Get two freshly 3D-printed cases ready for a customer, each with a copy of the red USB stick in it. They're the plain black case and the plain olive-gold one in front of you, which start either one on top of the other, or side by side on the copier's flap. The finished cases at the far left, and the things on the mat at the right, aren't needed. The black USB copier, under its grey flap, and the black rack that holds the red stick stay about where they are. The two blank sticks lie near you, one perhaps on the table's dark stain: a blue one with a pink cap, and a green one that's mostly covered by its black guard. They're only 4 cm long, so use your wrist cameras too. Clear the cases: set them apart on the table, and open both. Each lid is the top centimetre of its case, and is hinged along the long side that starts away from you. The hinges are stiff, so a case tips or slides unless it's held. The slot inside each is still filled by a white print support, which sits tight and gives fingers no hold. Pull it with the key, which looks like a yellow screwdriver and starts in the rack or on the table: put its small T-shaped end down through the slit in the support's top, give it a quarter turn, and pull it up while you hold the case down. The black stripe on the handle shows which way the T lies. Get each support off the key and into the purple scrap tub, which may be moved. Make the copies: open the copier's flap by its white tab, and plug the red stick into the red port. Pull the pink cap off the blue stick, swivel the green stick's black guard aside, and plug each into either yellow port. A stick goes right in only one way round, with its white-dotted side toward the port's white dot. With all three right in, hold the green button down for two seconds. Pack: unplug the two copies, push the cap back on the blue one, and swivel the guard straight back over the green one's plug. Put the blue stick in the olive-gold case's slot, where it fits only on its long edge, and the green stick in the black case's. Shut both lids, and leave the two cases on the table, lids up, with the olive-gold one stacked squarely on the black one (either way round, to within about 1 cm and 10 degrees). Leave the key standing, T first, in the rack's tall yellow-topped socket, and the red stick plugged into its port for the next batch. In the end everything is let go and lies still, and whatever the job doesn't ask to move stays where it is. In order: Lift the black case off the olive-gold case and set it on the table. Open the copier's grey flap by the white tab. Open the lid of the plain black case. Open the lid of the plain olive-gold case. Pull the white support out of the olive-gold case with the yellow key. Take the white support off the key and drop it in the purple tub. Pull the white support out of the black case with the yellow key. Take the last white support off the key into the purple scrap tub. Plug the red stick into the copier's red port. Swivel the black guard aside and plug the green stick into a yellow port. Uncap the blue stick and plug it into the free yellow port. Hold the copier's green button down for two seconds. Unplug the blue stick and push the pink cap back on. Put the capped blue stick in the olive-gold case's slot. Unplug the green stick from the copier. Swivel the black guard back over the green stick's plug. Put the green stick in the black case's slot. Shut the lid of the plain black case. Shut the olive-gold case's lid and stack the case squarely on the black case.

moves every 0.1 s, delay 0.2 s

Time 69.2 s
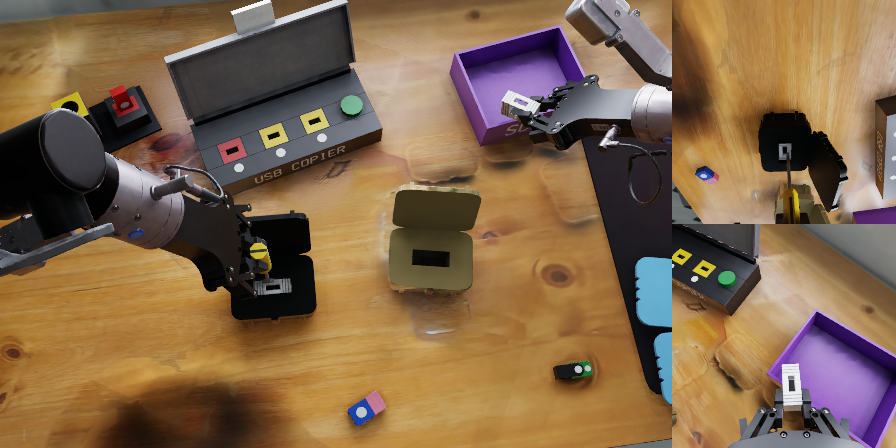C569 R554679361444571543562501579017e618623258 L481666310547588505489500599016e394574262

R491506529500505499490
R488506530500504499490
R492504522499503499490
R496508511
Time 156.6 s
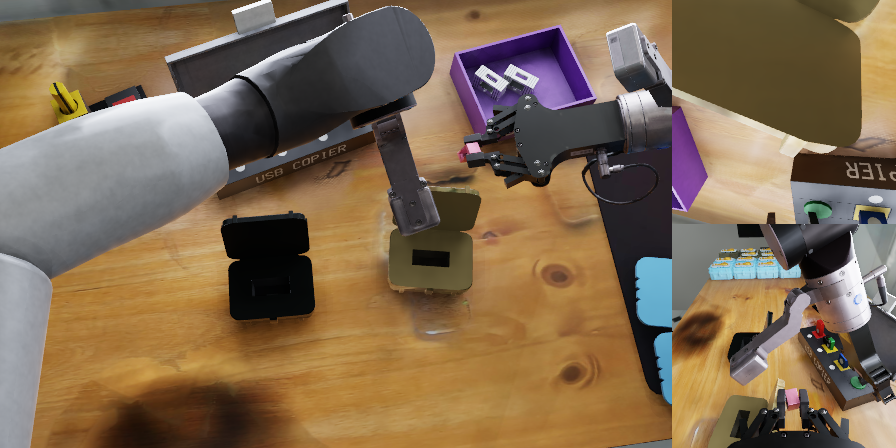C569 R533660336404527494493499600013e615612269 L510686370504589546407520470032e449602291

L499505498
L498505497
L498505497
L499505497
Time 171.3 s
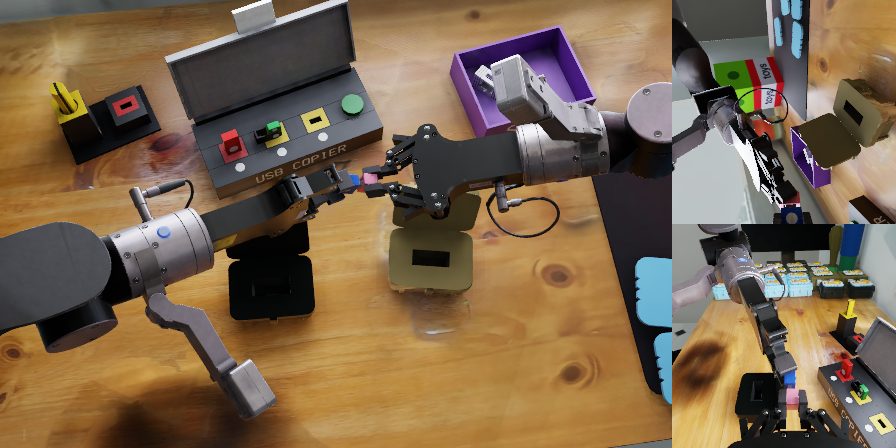C569 R507657326403522493492500600011e614612270 L502656325584528546469595498021e386603254

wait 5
R501502499
R503502499
R502501498
R502501498
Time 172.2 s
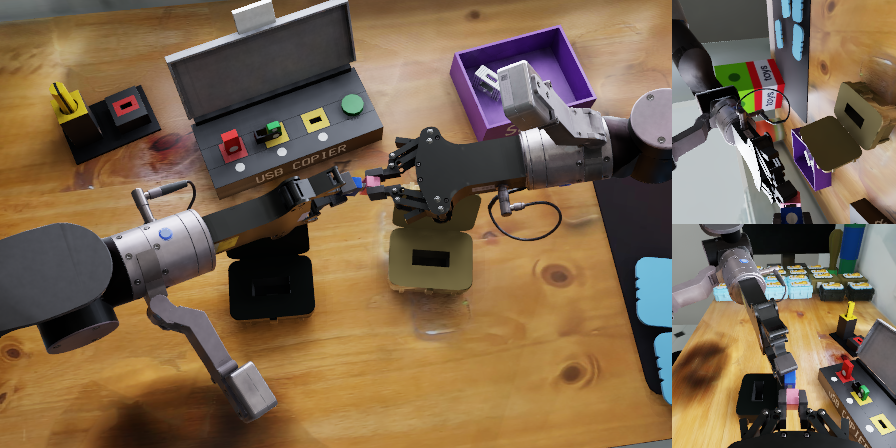C569 R508657325403522493492499600011e615612270 L502655324585528545469595498021e386603255

R501501498
R501501499
R500501499
R499501499
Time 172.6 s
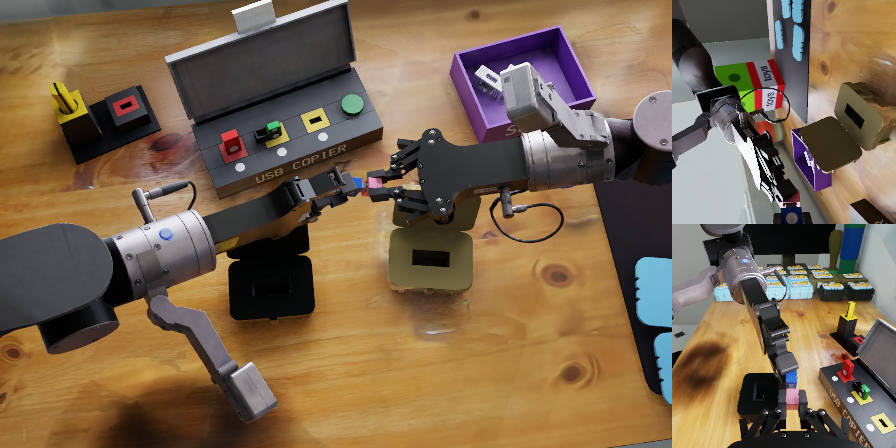C569 R508657325403522493493499600011e615612269 L502655324585528545469595498021e386603255

R498500499
R497500499
R495499499
R494499500
R495499500
R497499500
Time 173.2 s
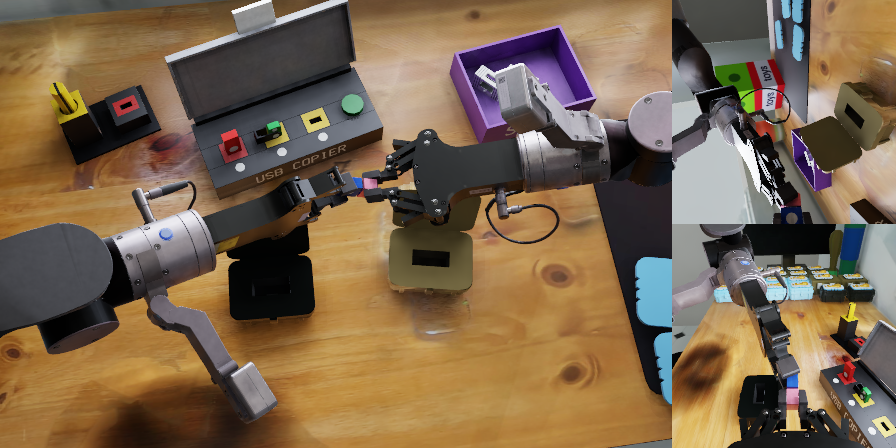C569 R506657325403522493493500600011e615612270 L502656324584528545469595498021e386603255

R498499499
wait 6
L500500500500500500514
L500500500500500500514
L500500500500500500512
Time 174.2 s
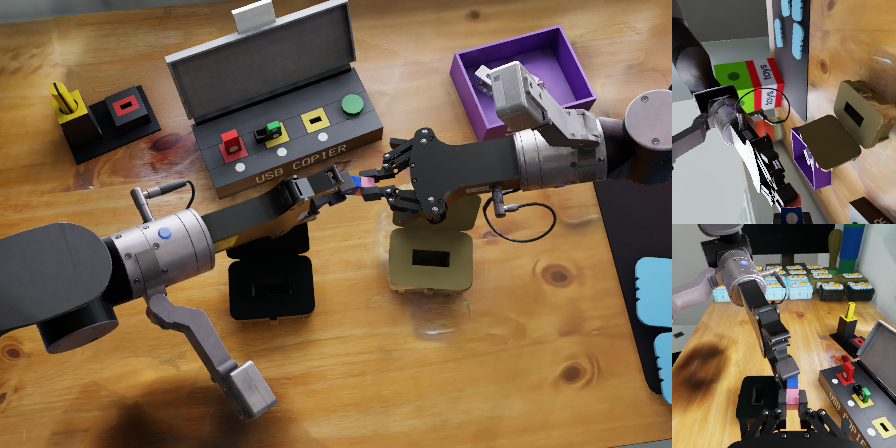C569 R506657325403522493493500600011e615612270 L502656324584529546469595498022e386603254

R501501501
R502501501
hold
hold
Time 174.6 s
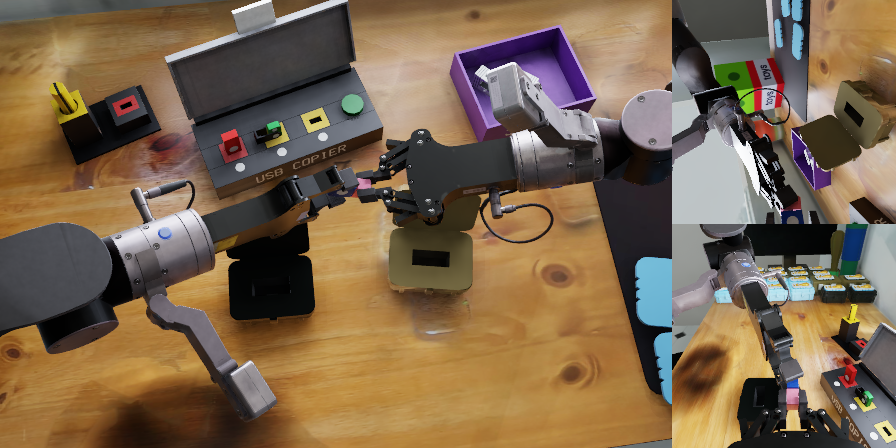C569 R506656324403522493492500600011e614613270 L502656324584528546469595498034e385602253

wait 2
L488496493
L475492486
L480494492
R507508489501502496491 L491497498495497498500
R514515478503503492491 L496498498490496496500
R514514476502503492491 L496498499490496496500
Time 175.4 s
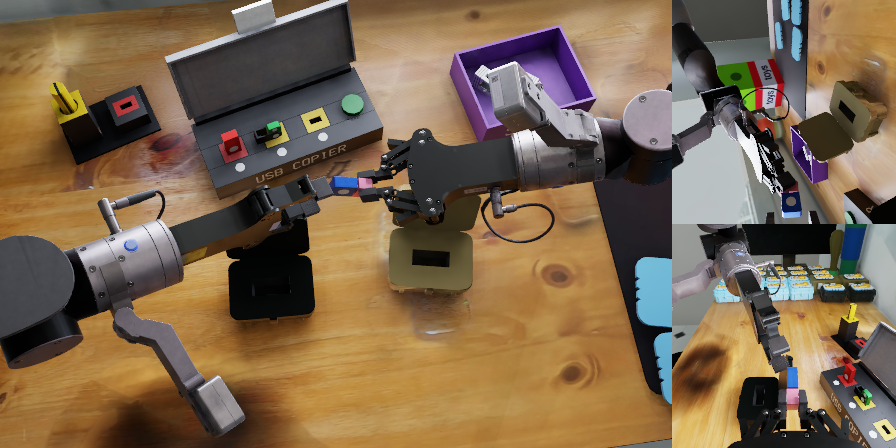C569 R507658323403524494494499600011e616612268 L496653321584529546471595494034e382601247

R515515478503503491491 L495497500489496496500
R518519478504504489491 L494497499487495495500
R513513485502503492491 L496497500491496496500
R514514490502503491491 L496497499490496496500
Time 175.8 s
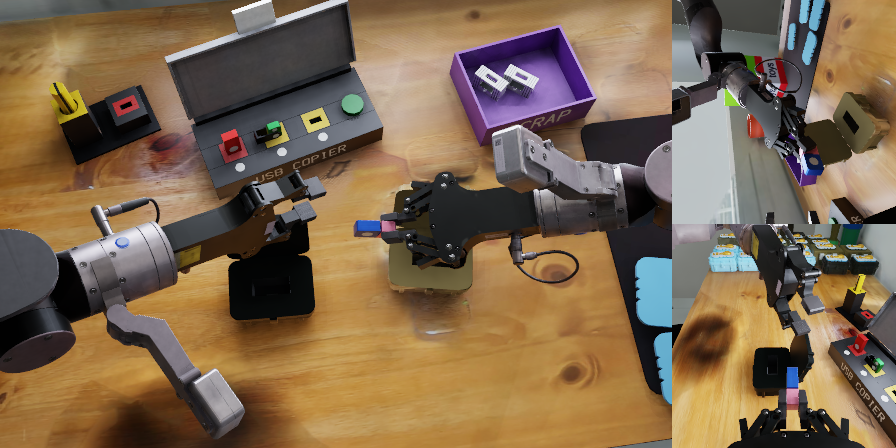C569 R514666314408539501499494600011e623608260 L494653320583531546479594475034e381600245

R518520492505504488491 L495497499486495495500
R521522496505505487491 L494496499485494494500
R520522502504505487491 L494496499484494494500
R519521511504505487491 L494496498485494495500
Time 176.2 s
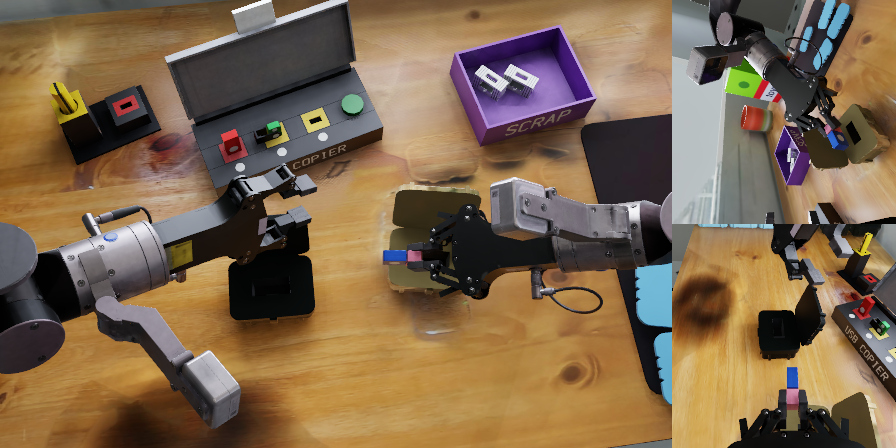C569 R521674311416553509503488599011e626605254 L492652320582533546488589456034e380599243

R516518514504504489491 L495496499488495495500
R511513513504503492491 L496497499491497496500
R504506506502502496491 L495497499489496496500
L494496500485494495500
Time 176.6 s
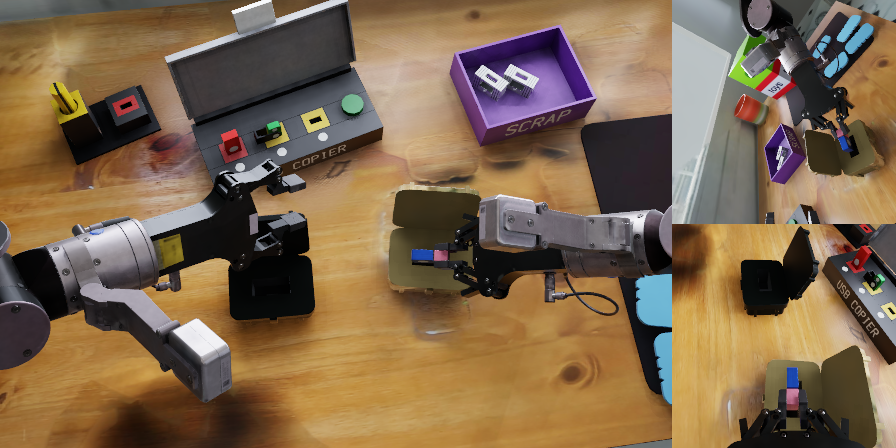C569 R528682316426565517506482598011e627604253 L491651318582536544498579439034e380599241

L494496499485494494500
L494496499485494494500e498503491
L493497499484494494500e498503492
L493498498484494494500
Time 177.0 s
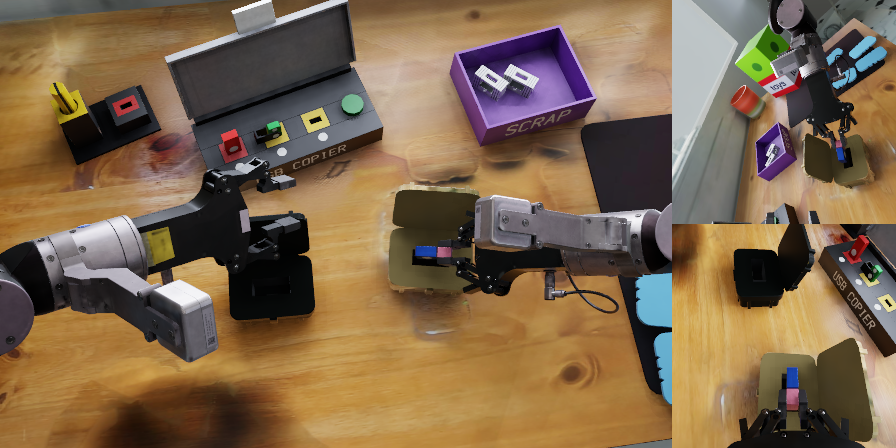C569 R528682316427566518507481598011e627604253 L489649318582539543510563423034e379598239

L493498498484494494500
L494497498484494494500
L494496499484494495500
L493496499485494495500
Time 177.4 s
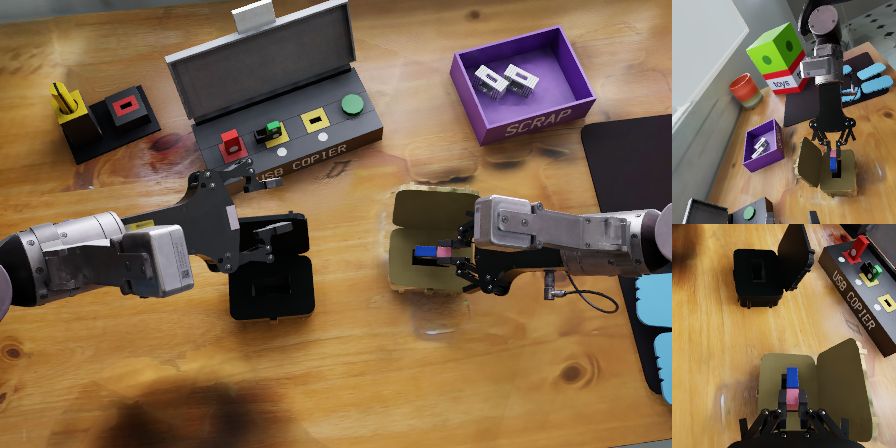C569 R528682316427566518507481598011e627604253 L486649317582541540523539411034e378598236

L493496499485494494500
L493497499484494494500
L493497500484493494500
L493496500485493494500
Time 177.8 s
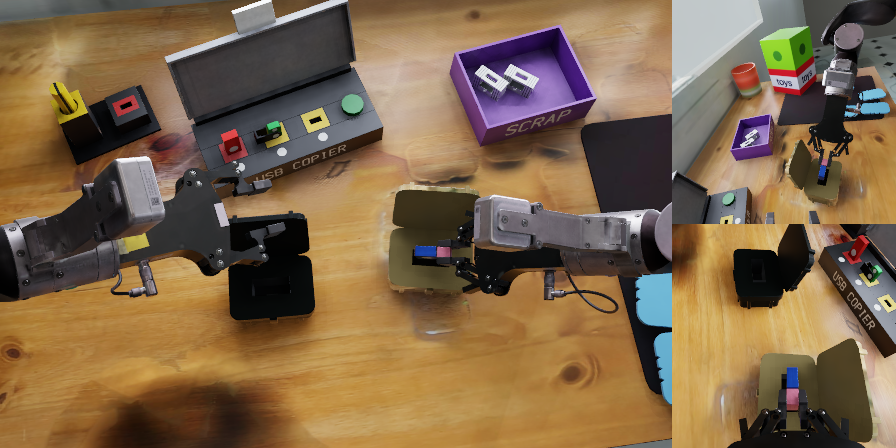C569 R528682316427566518507481598011e627604253 L485647315583543536533514407034e378598235

L495498500492497497500
L497499502
L498500501
hold
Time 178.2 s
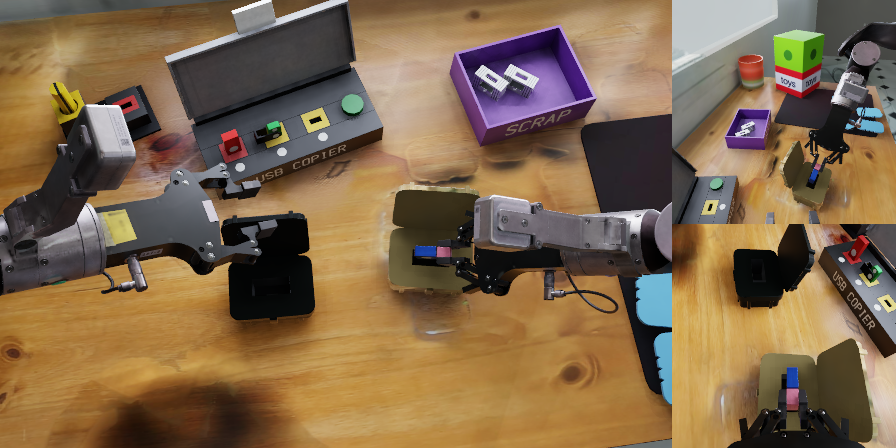C569 R528682316427566518507481598011e627604253 L483647315583544535539500408034e378597234

hold
R500503500499499500491
R500506500499498501491
R500508501499498501491
R500506500
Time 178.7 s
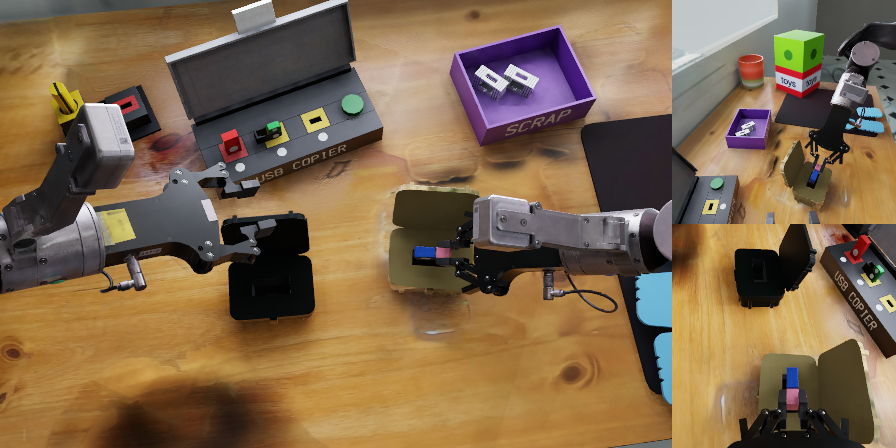C569 R528682317426565516506482598011e627604254 L483647315583544535539500408034e378597234

R500506499
R501507499
R500506499500499503491
R499504500500498506491
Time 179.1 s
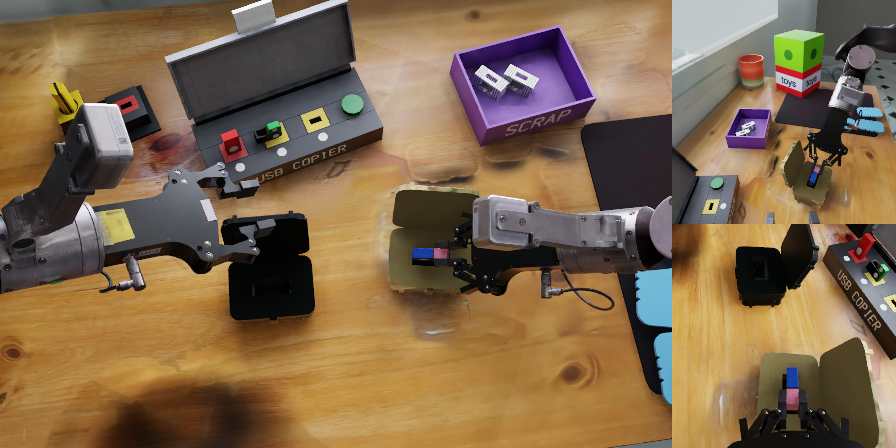C569 R528685316426565515505483598011e626605255 L483647315583544535539500408034e378597234

R502505500500498510491
R504507500501498514491
R505510499500499508491
R503511498
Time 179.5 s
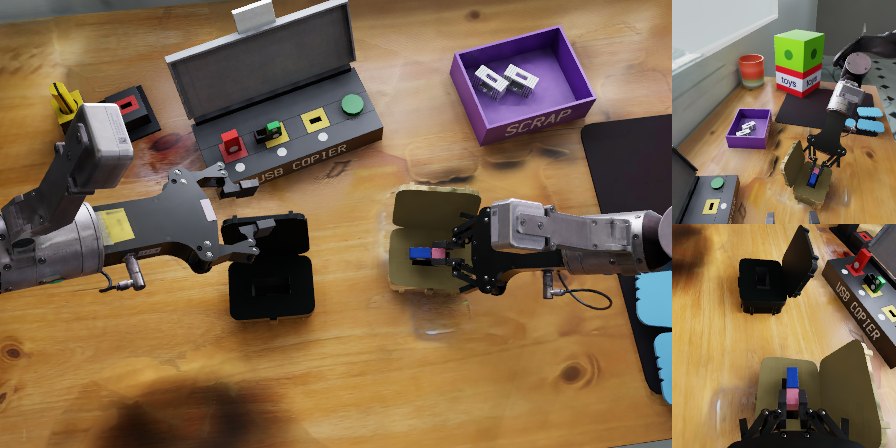C569 R527685317416552514504481598011e625607256 L483647315583544535539500408034e378597234

R500504499
R501503499
R501503499
R501502499
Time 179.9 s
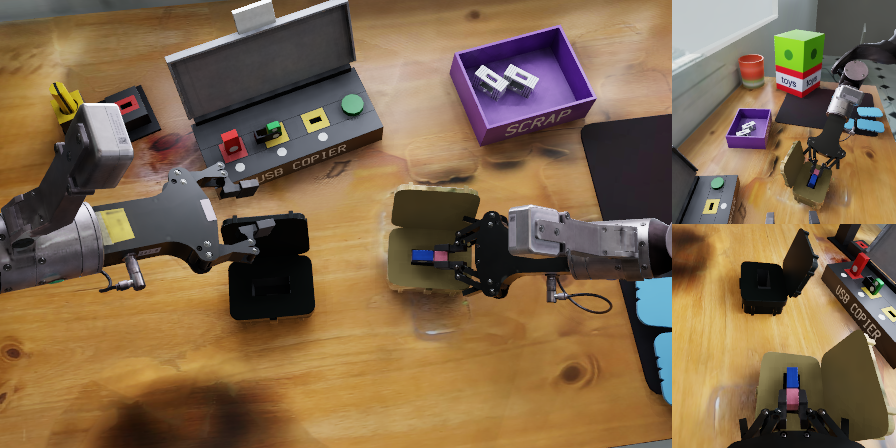C569 R528687317415551513504481598011e625609256 L483647315583544535539500408034e378597234

R501502499
R502503499
R502503499
R501502499
R501502499
R502503499
R502503499
R501502499
R501502499
R502503499
R502503499
R501502499
R501502499
R502503499
R502503499
R501502499
R501502499
R502503499
R502503499
R501502499
R501502499
R502503499499500500514
R502503499499500500512
R501503499499500499509
R501504497
R501504497
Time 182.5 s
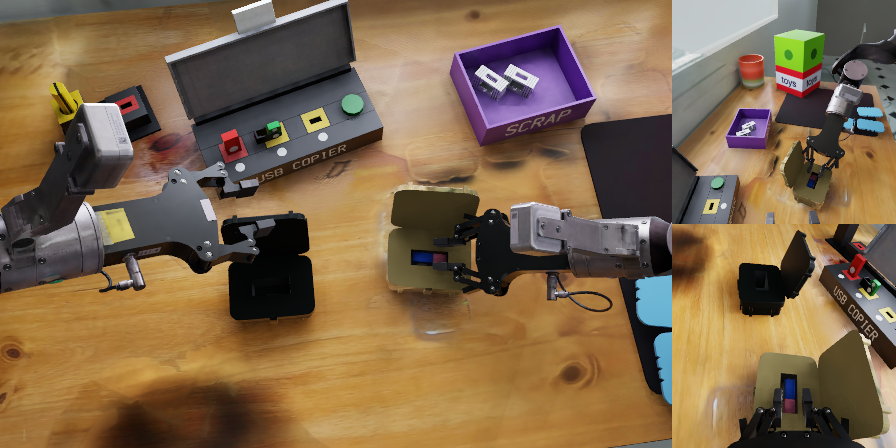C569 R528686317415551514505481598020e625609256 L483647315583544535539500408034e378597234

R502504497
R502504497
R502504497
R502504497
R502504497
R507494495
R512484492
R507481494505495497500
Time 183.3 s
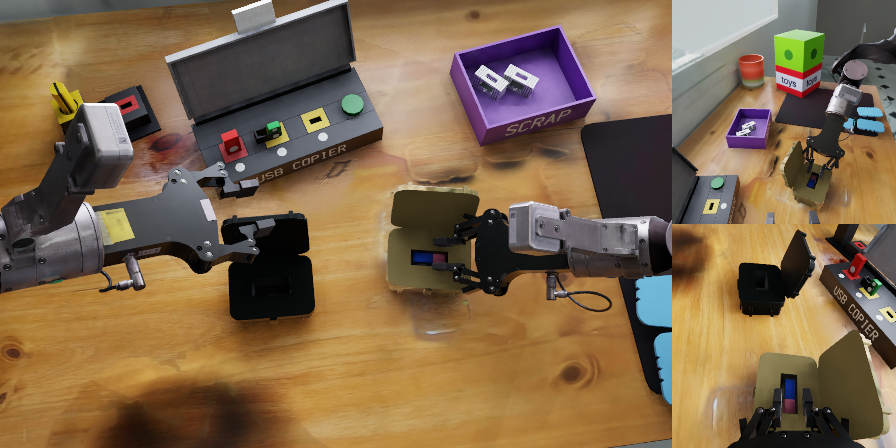C569 R528686316415552512504482598020e625608255 L483647315583544535539500408034e378597234

R500483494510489494500
R494484496512487493508
R492485499512488493508
R490486501511487493505
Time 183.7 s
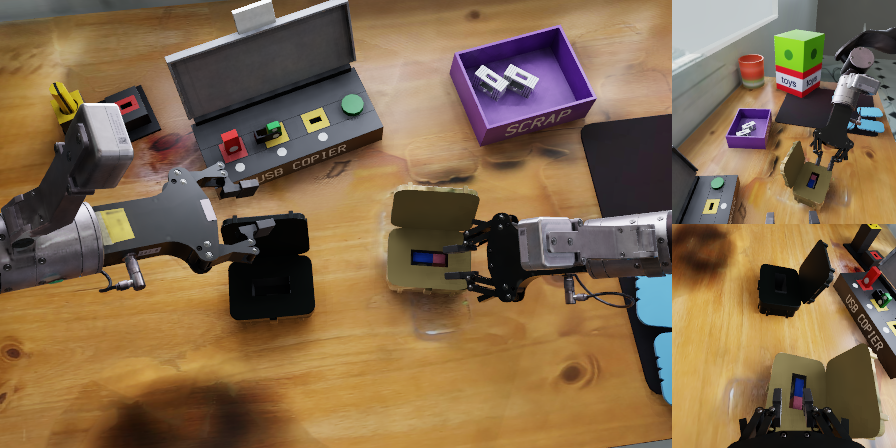C569 R529680313418557508490472595023e627605254 L483647315583544535539500408034e378597234

R488486502511487493500
R485487506512487493500
R483488506512487492500
R482489508512487492500
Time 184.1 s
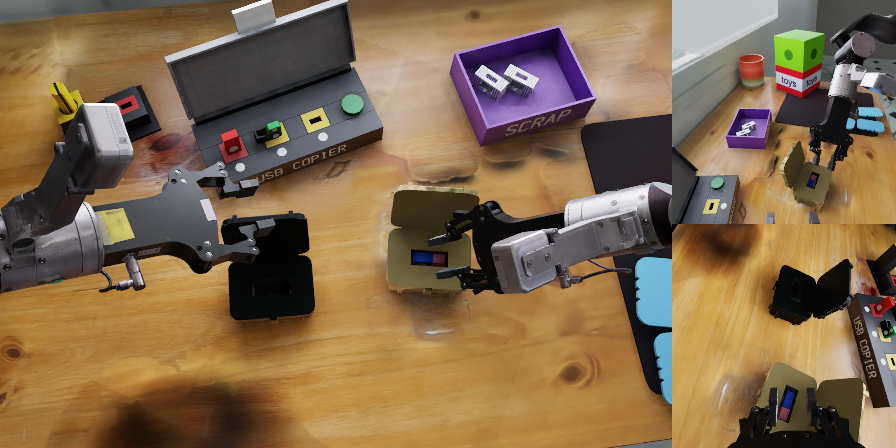C569 R525675314424565503468460586028e625603258 L483647315583544535539500408034e378597234

R481489510511487493500
R480491512511487493500
R480492514512487493500e482504523
R478493515512487493500e480505524
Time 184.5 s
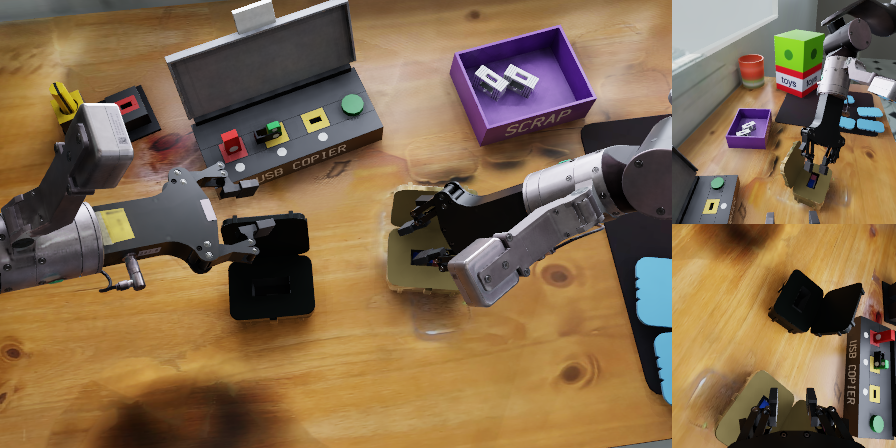C569 R517672317432574500448452570028e620603266 L483647315583544535539500408034e378597234

R477494515511487493500
R477495516511487492500
R477495518511487493500
R477497518511487493500
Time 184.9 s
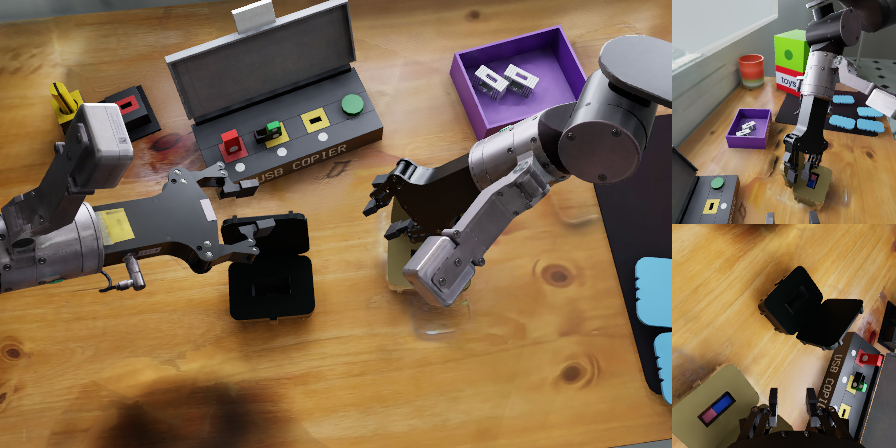C569 R509670323441581501430448550028e611603276 L483647315583544535539500408034e378597234

R479499519511487492500
R479500519511487492500
R479501519511487492500
R480502519511487492500
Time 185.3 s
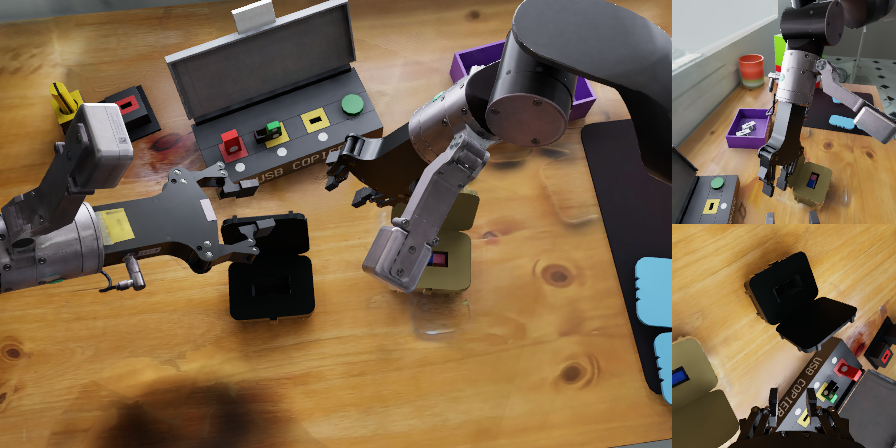C569 R500669331450586505417451527028e599601286 L483647315583544535539500408034e378597234

R481503520511487492500e469501514
R482505520511487492500e470502512
R481506518510487493500
R484507518510487493500
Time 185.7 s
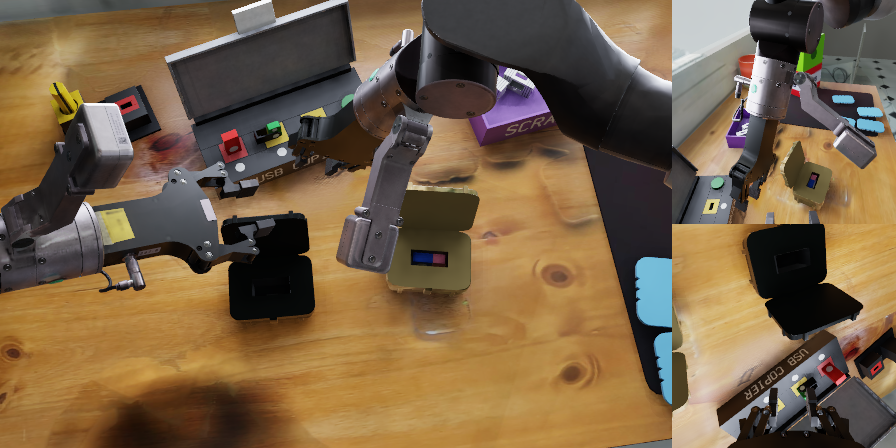C569 R492671339459591511409459502028e587600292 L483647315583544535539500408034e378597234

R487507518511488493500
R493505510506493495500
R495506508505494496500
R495507512507493495500
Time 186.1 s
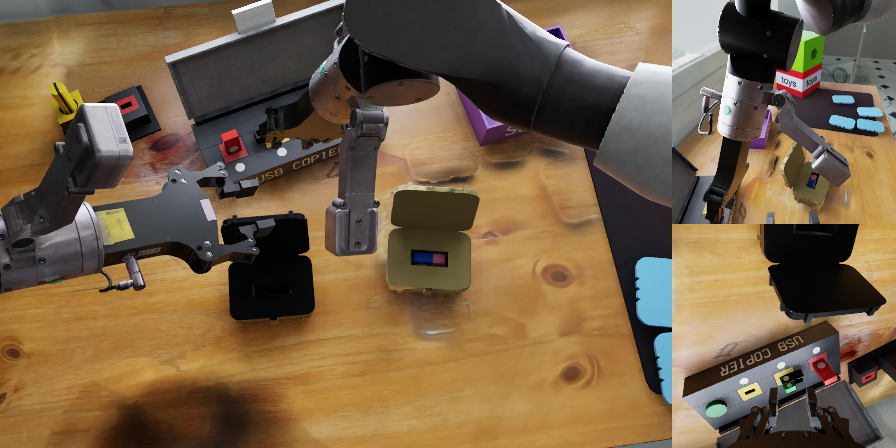C569 R486673345465592517407468482028e577600295 L483647315583544535539500408034e378597234

R495507509506493495500
R497504505504495497500
R499504505503496497500
R499505506503496497500
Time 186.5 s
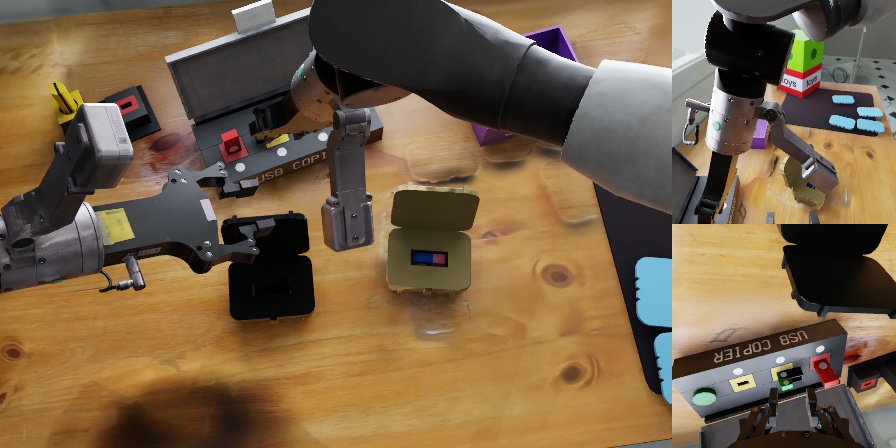C569 R485675349469593521407475471028e572599296 L483647315583544535539500408034e378597234

R499505506504496497500
R499505506504495497500
R499505505504495497500
R500504505503497497500
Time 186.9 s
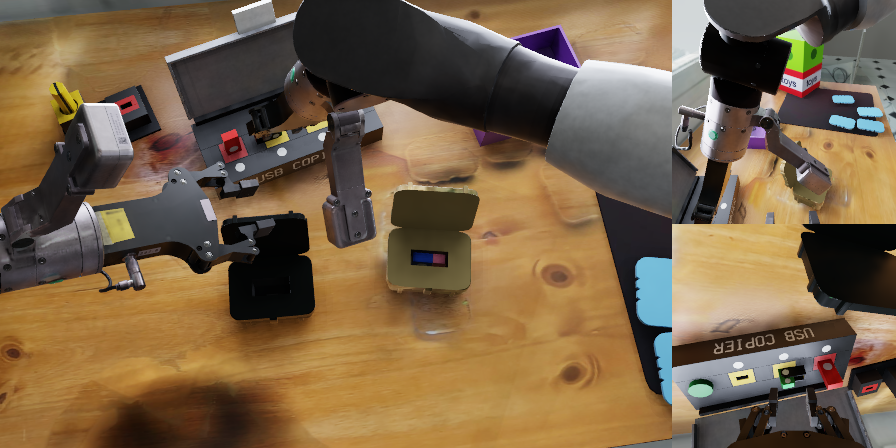C569 R484677351471592524409481464028e570599296 L483647315583544535539500408034e378597234

R500503502
hold
hold
hold
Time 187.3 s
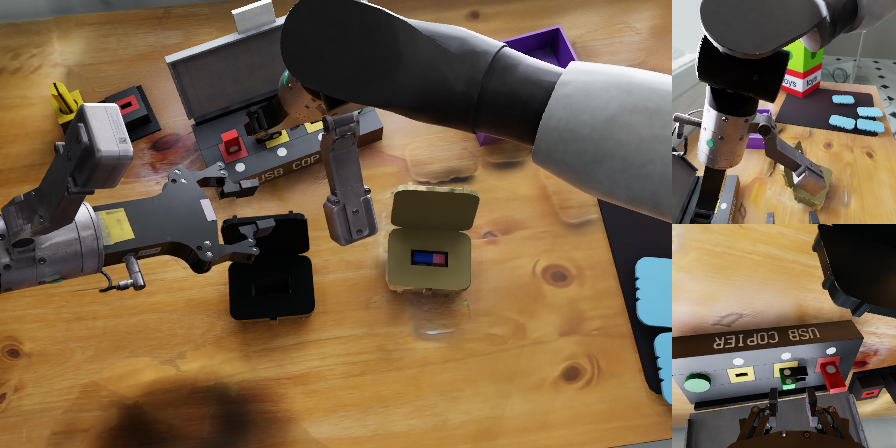C569 R483678352472592526409484461028e568599297 L483647315583544535539500408034e378597234

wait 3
R500502501504500497500
R499504502507501493500
R496505499507501492500
R495504500508501492500
R496506501505500495500
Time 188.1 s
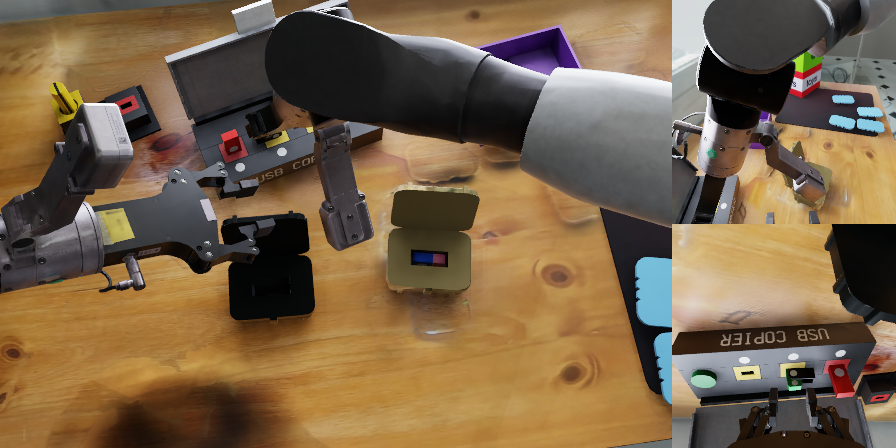C569 R483680353480592534408495461028e565599297 L483647315583544535539500408034e378597234

R496507501
R499508503
R499508502
R499508502
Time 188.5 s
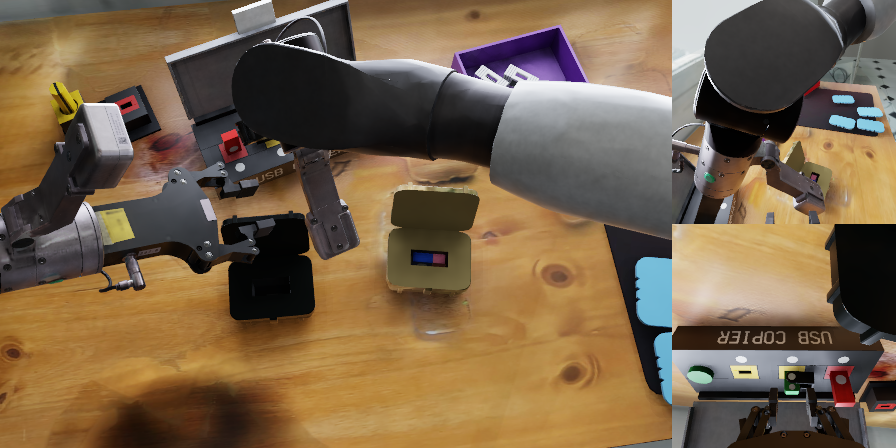C569 R482682354485591538408500461028e561600297 L483647315583544535539500408034e378597234

R499506502
R500505501e499509499
R500503500500500500473e501508499
R499503499499501501473
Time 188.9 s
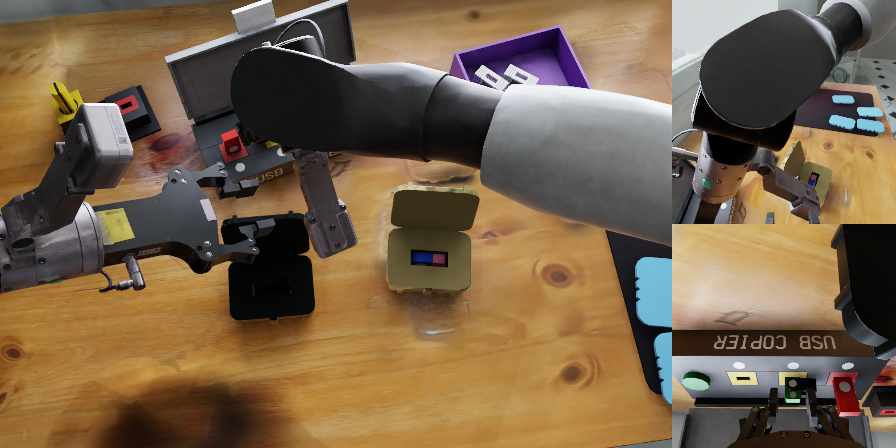C569 R482684355485591538408501461028e560602297 L483647315583544535539500408034e378597234

R500501500500501500485
R500500500500500500486
R500500500500500500486
R500500500500500500486
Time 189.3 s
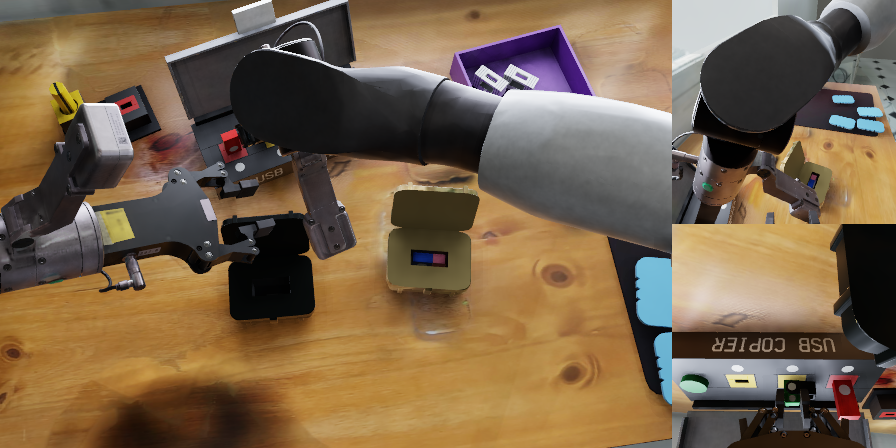C569 R482685355485591538408501461015e560603297 L483647315583544535539500408034e378597234

R501496500
R501491500
R500485501
R500481501
R507478491
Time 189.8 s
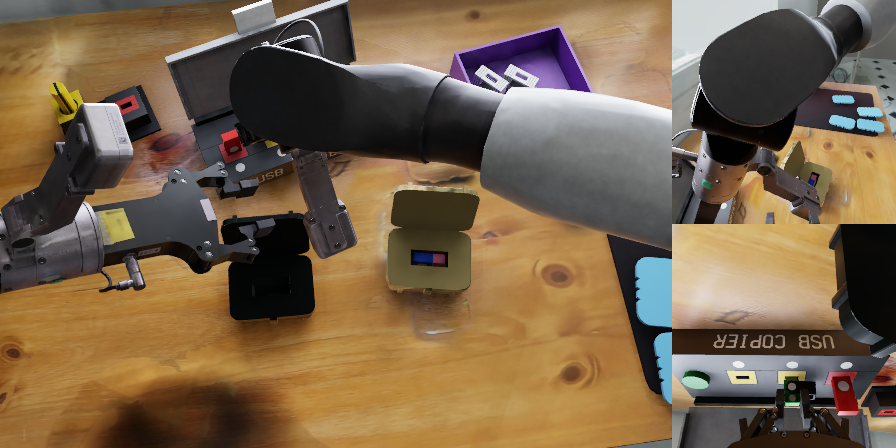C569 R482682355485591538408501461015e562601297 L483647315583544535539500408034e378597234

R515477481
R518477478
R511485487
R510485486
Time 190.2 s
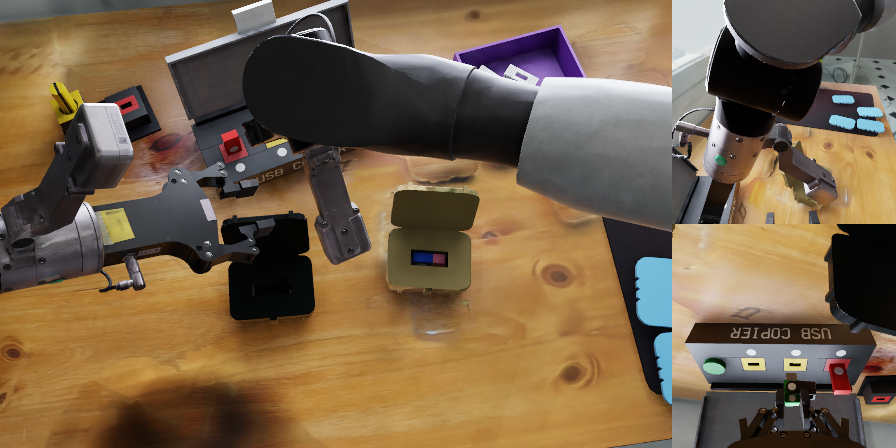C569 R487674348485591538408501461015e568598297 L483647315583544535539500408034e378597234

R515481480
R517477477
R511485486
R511485486e515480496
